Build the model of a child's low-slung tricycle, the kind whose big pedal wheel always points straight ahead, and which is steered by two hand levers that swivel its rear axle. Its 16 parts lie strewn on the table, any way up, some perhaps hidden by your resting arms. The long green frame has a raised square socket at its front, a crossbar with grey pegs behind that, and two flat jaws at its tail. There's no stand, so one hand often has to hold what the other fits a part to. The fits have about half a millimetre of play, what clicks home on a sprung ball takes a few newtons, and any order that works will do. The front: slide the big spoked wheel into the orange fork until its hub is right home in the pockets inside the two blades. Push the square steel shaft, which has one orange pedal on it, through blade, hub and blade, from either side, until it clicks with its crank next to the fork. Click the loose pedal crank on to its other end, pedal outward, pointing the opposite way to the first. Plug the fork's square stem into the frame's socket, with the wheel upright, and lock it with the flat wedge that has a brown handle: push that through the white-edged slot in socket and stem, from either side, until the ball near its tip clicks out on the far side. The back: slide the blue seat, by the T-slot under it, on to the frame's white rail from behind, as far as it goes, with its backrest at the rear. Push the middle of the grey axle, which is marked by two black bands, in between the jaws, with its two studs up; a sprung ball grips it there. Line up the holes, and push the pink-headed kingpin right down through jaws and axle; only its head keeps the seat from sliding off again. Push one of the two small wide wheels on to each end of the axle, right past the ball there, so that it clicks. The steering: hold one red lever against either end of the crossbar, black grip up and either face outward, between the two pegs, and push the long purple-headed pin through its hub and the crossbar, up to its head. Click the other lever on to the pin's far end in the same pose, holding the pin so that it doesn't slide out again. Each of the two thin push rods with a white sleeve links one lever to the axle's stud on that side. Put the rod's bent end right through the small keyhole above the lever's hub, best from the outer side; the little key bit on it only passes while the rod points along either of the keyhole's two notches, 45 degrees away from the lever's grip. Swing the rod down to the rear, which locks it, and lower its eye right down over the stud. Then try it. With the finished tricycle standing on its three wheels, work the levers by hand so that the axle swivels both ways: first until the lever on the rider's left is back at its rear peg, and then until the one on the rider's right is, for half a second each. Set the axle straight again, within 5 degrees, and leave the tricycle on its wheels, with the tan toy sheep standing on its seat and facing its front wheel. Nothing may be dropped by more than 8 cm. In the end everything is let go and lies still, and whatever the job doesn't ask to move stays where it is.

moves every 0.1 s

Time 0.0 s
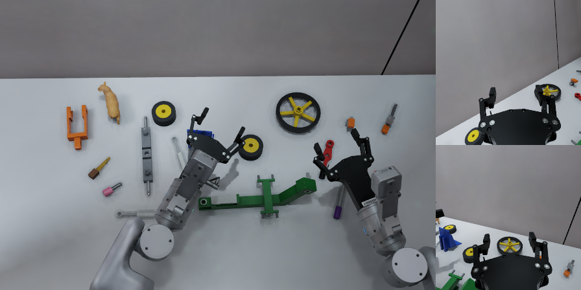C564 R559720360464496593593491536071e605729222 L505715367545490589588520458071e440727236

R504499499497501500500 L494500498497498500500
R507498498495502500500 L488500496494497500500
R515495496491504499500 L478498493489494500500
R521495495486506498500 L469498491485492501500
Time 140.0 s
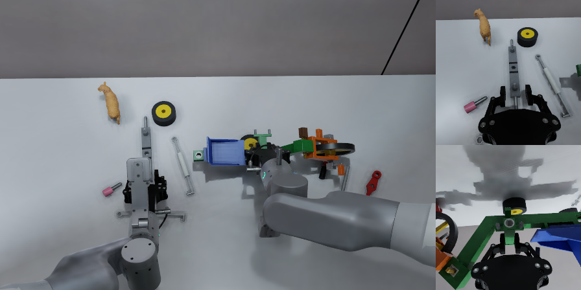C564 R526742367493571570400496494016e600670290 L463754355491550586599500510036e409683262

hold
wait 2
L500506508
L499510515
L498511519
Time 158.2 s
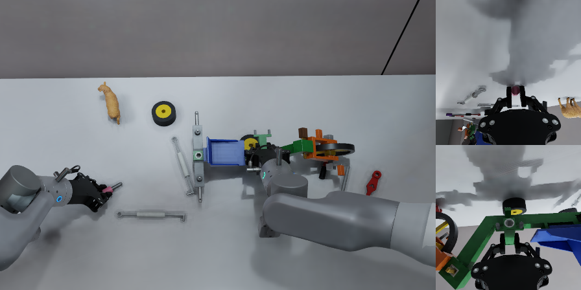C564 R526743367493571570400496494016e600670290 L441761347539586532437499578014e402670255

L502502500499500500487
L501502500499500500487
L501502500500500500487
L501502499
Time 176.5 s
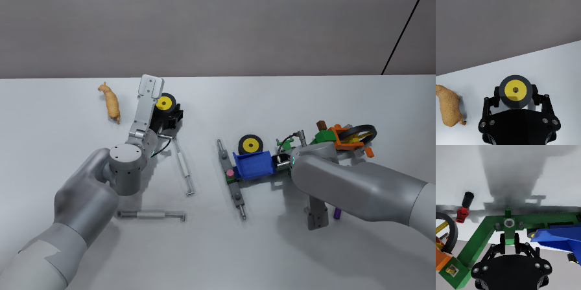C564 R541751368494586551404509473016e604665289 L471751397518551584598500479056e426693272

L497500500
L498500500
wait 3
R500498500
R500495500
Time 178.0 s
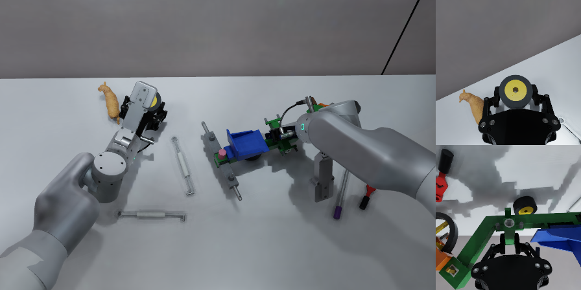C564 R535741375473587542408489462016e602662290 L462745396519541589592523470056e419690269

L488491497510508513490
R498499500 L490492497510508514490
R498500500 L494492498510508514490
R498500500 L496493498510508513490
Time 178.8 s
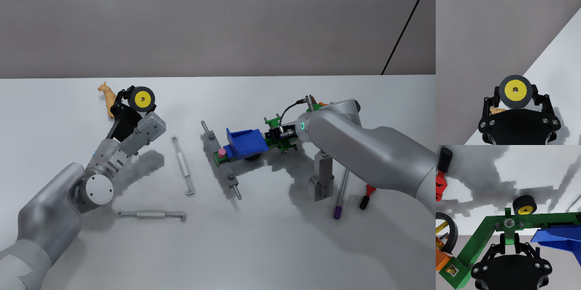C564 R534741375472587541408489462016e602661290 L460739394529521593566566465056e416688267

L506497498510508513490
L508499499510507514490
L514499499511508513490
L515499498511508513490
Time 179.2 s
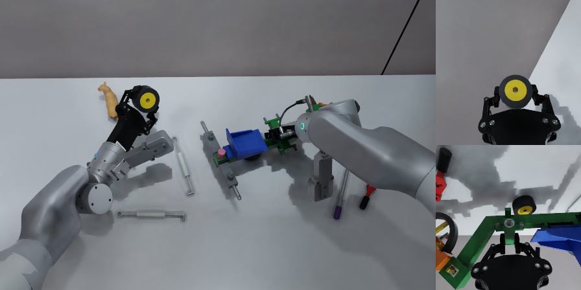C564 R534741375472587541408489462016e602661290 L463738393536512592547583471056e417688268

L517501498510508513490
L520501498510508513490
L522502499510508513490
L524502499510509513490
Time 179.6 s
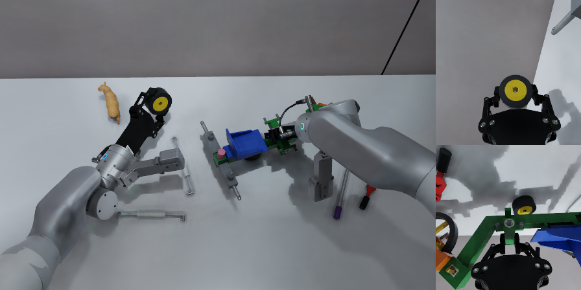C564 R534741375472587541408489462016e602661290 L470738392545506589527594480056e421689271

L528503499511509514490
L531504499511508514490e516509508
L532506498509507512490e516509507
L527506498507505508490
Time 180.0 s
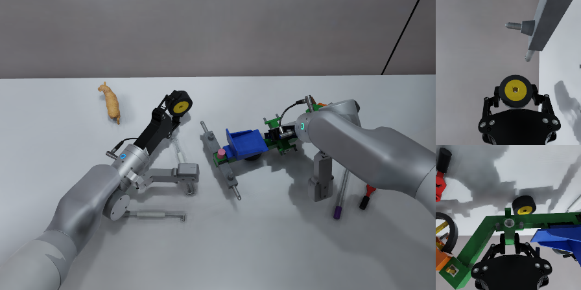C564 R534741375472587541408489462016e602661290 L482739392554503584507599493056e427691274

L523506498505504507490
L516505499503503505490
L512502496502502503490
L510501494502501502490
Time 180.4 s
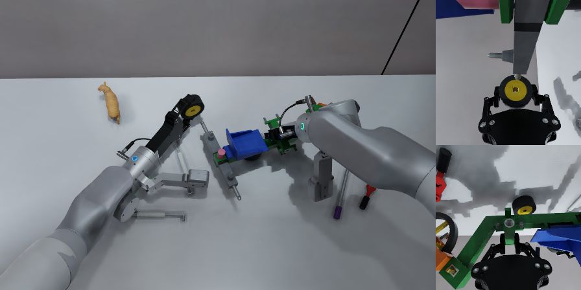C564 R534741375472587541408489462016e602661290 L488741390557502582501600497056e429692276

L510501493502502502490
L506501495
L505501496501501501490
L504501497
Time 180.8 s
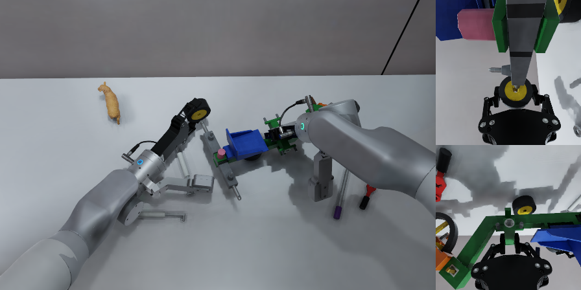C564 R534741375472587541408489462016e602661290 L491741388558502581499600499056e429692276

L502501496
L503501494
L503501494
L501501497
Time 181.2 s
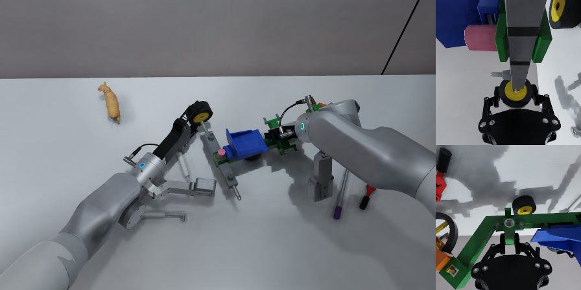C564 R534741375472587541408489462016e602661290 L492741386558501581499600499056e428692275

hold
hold
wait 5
L499500499
L499501498500499500490
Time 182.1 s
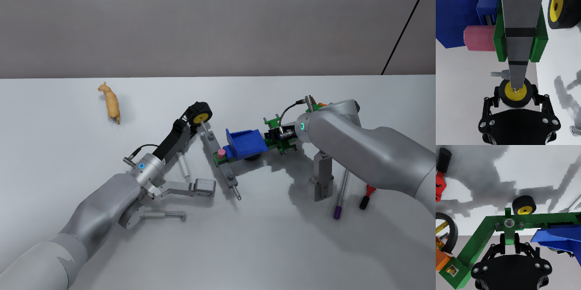C564 R534741375472587541408489462016e602661290 L491741386558502581499600499056e428691275

L500501497
L501501496
L501500496
L501500496
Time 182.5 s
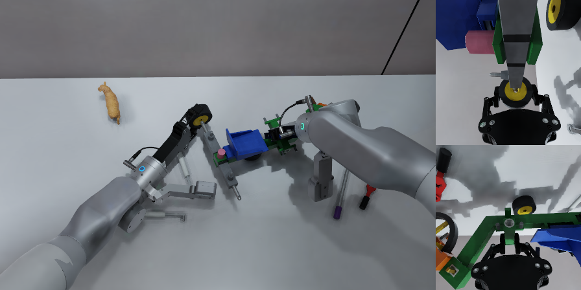C564 R534741375472587541408489462016e602661290 L492742385558502582499600499056e427691274

L502500496
L502500496
L502500496
L502500497
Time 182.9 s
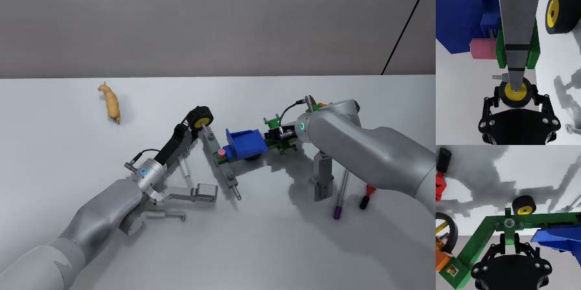C564 R534741375472587541408489462016e602661290 L492742384558502582499600499056e426691274

L501500498
hold
hold
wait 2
L502500497
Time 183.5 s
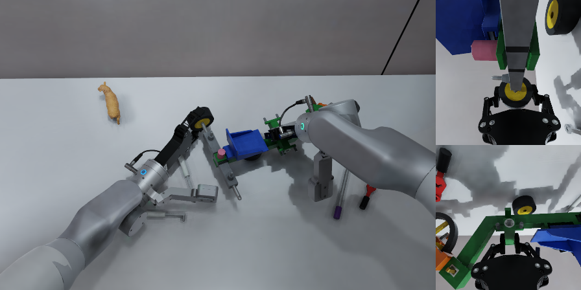C564 R534741375472587541408489462016e602661290 L492741383557502582499600499056e425691273

L503500494
L505500490
L508501487
L507501490
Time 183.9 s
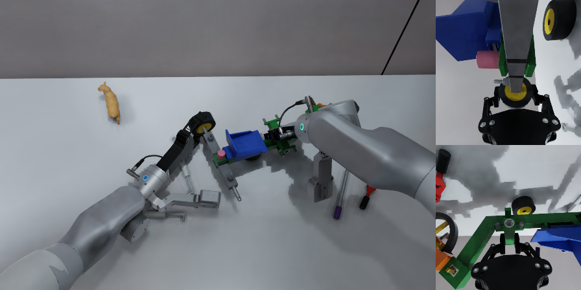C564 R534741375472587541408489462016e602662290 L494742380557502582499600499056e424691272

L505500492
L504500492
L504500494
L504500495
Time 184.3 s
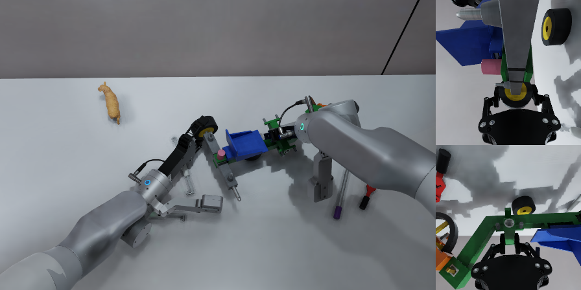C564 R534741375472587541408489462016e602662290 L495741378557502582499600499056e422691271

L504500494
L504500493
L503500495
L504500496
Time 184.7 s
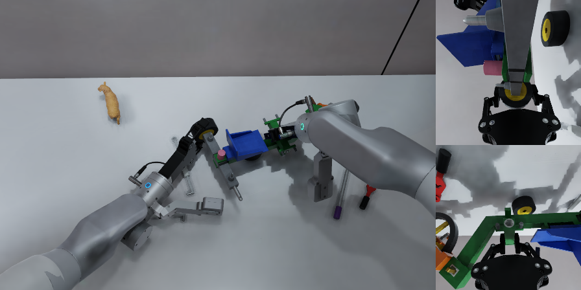C564 R534741375472587541408489462016e602662290 L495741376557502582498600499056e422690271

L504501497
L504501498
L503501500
L502501501
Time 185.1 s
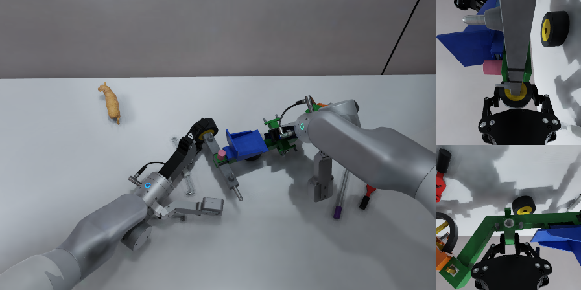C564 R534741375472587541408489462016e602662290 L495741376557502582499600499056e422690271

L502500502
L502500501
hold
hold
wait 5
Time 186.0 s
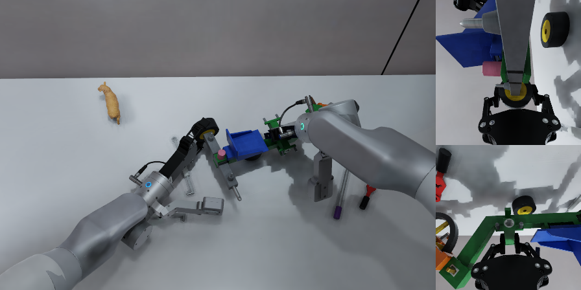C564 R534741375472587541408489462016e602662290 L495742377557502582499600499056e422691271

L500500500500500500514
L500500500500500500509
L496500495500500500506
L492500491
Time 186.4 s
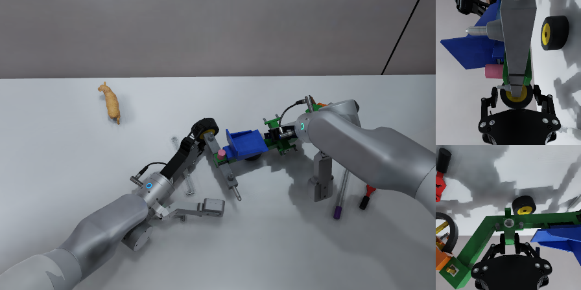C564 R534741375472587541408489462016e602662290 L495741375558501581499600499065e421690270

L484500484
L480501479
L482502481
L485501486
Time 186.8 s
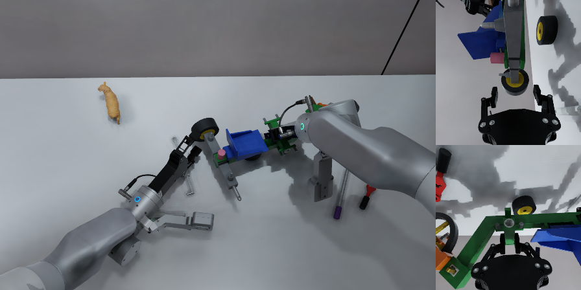C564 R534741375472587541408489462016e602661290 L490741368558501581499600499065e416688266

R508500504 L493501493501500504507
R517500507 L499502499501501507507
R529500511 L504501501502503510505
R538500514 L505500502503504512500
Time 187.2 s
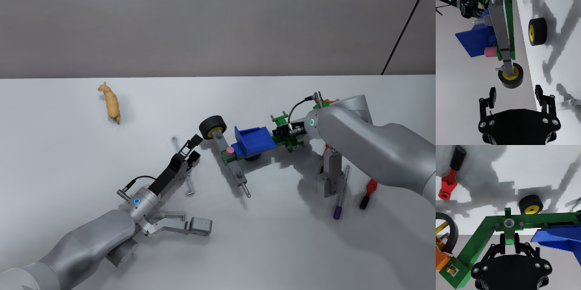C564 R540741378471587541409488460016e603661290 L491743366561507579488599501070e414686266

R537500515 L505500502502504511500
R536500514 L505499502502504511500
R537500514 L506499502502504512500
R539500514 L506499502502504512500
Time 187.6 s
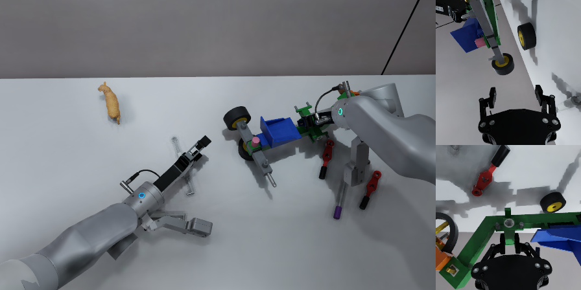C564 R553741383471587541409489461016e606661289 L494744367564516575471596504071e414682268

R539500514 L507499502503505512500
R539500514 L508500502503505512500
R537500514 L507499503502504511500
R530500511 L509499502503505514500
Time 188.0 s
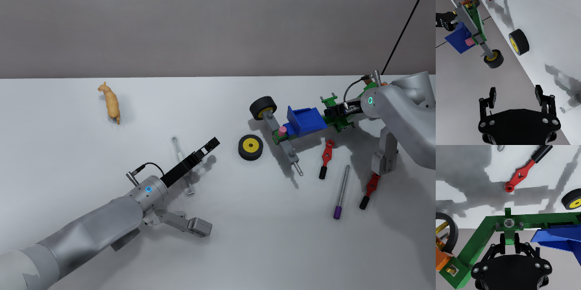C564 R567740389472587542408489461016e606661289 L497745367565526571454588509071e415678271

R523502508 L511500502503507517500
R511503504 L512499502503507517500
R505502501 L512498503504507517500e506489508
L513499502504507518500e507489509
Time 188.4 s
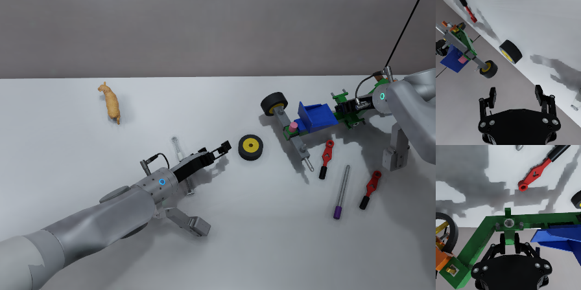C564 R572740391472587542408489462016e605661289 L501747367563541566434573518071e418673274

R499501499 L513499502503507517500
L514498502503508517500
R499501499 L513499503503507517500
L513499502503507517500
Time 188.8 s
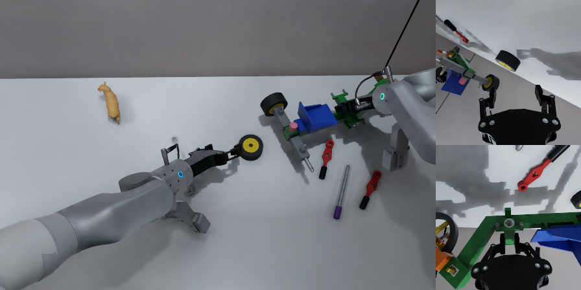C564 R572741391472587542408489462016e605661289 L506748368557555561420553527071e423667279

L514499501503508518500
L514499502503508518500
L514499503504508517500
L512500503504507517500
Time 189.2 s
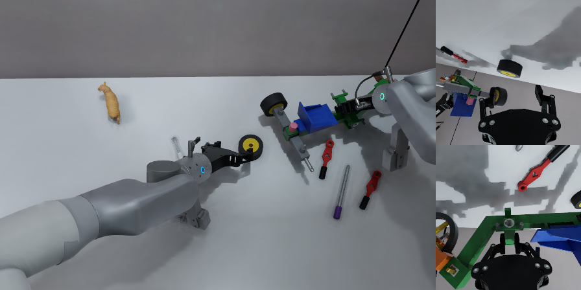C564 R572741391472587541408489462016e605661289 L511749368548566558412529538071e430661284

L511500502503506516500
L509498502502505510500
L507498502502504508500
L505501502502503510500
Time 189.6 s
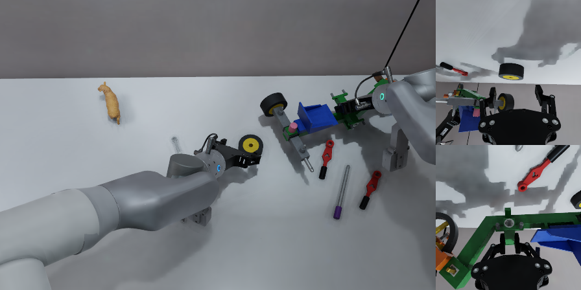C564 R572741391472587541408489462016e605661289 L514749368540572556412514545071e437658288

L508500502502504511500
L506499502502504507500
L505499502502503506500e508500503
L503501502501502507500
